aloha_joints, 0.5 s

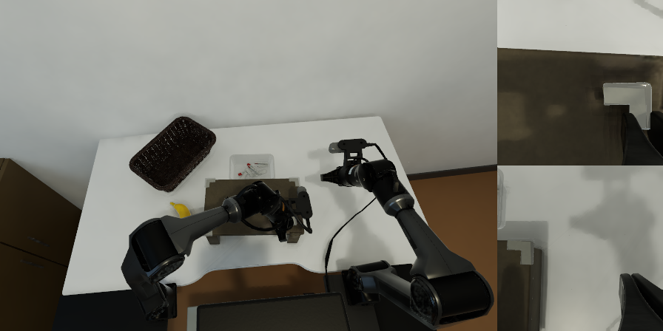R joints 7 65 -47 -2 49 8, 276 -261 201, 47 0 -88, 0 -100 0, 4. L joints -65 105 -76 -12 47 34, 171 -93 129, 1 -33 -94, -100 -1 0, 14. Camera -108 25 924, 52 -2 -85, -7 -100 -2
[-1.132, 1.825, -1.333, -0.215, 0.823, 0.598, 0.14, 0.124, 1.140, -0.824, -0.032, 0.860, 0.147, 0.04]

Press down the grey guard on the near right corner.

[-1.164, 1.848, -1.358, -0.209, 0.828, 0.594, 0.00, 0.124, 1.140, -0.824, -0.032, 0.860, 0.147, 0.04]
